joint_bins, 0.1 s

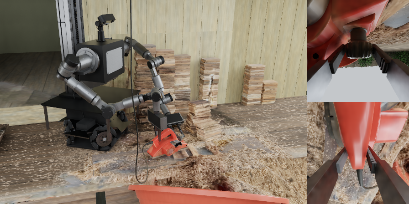R joints 140 -101 -107 -58 9 105 -28, 432 -127 138, 4 6 -100, 76 -65 -1, 29. L joints -154 -115 -63 -48 20 48 -22, 537 4 108, 65 -60 -47, 68 73 0, 44. Camera 942 -1615 951, -32 88 -34, 94 34 0

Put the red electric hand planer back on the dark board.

125 128 128 123 126 131 131 0 128 127 129 128 130 128 127 0
